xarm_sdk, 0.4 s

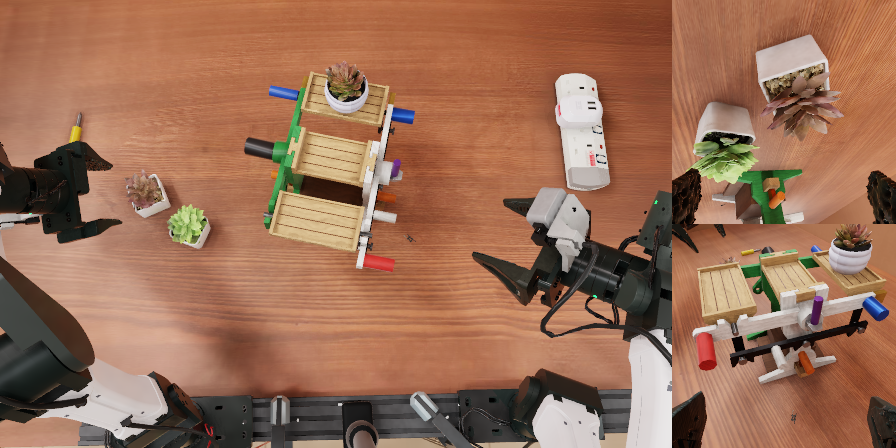R 212 -171 237, 51 76 -41, 83 -55 1, 75. L 318 347 122, 27 -43 -86, 96 15 23, 76. Camera 27 19 880, 30 0 -95, -3 -100 -1
right.set_servo_cartesian([211.8, -171.2, 236.9, 178.5, -66.0, 57.7])
right.set_gripper_position(703)
left.set_servo_cartesian([317.9, 347.0, 121.9, 165.2, 27.0, 92.0])
left.set_gripper_position(707)

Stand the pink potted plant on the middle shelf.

right.set_servo_cartesian([212.1, -171.2, 237.1, 178.1, -66.1, 58.1])
left.set_servo_cartesian([337.5, 358.5, 95.0, 178.2, 29.1, 110.1])
left.set_gripper_position(709)
